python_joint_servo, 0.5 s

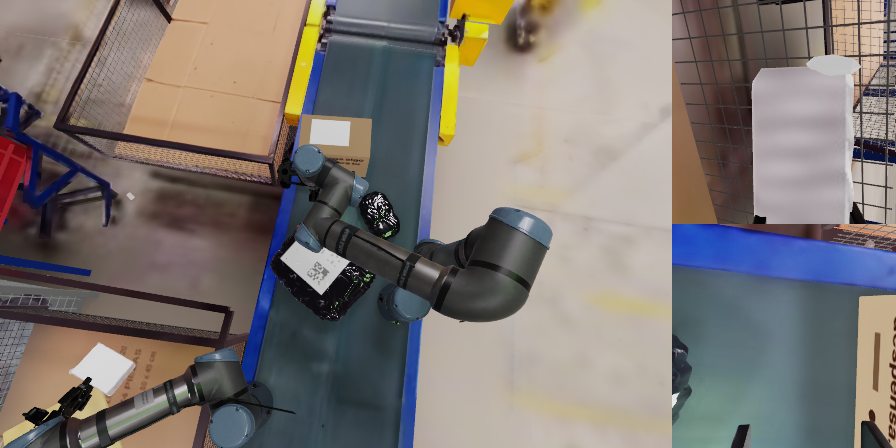R joints -64 -83 -116 -65 80 -28, 478 -267 596, 16 -11 -98, 79 -58 20, 61. L joints -9 -156 -64 -108 52 68, 386 810 278, 51 -76 -41, 23 -34 91, 42. Camera 103 -99 1594, 22 -14 -97, -54 -84 0
right.servo_j([-1.112, -1.456, -2.029, -1.136, 1.398, -0.492])
right.gripper.move(0.061)
left.servo_j([-0.158, -2.728, -1.125, -1.877, 0.902, 1.194])
left.gripper.move(0.042)

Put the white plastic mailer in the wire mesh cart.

right.gripper.move(0.060)
left.servo_j([-0.133, -3.020, -1.004, -1.657, 0.877, 1.152])
left.gripper.move(0.011)
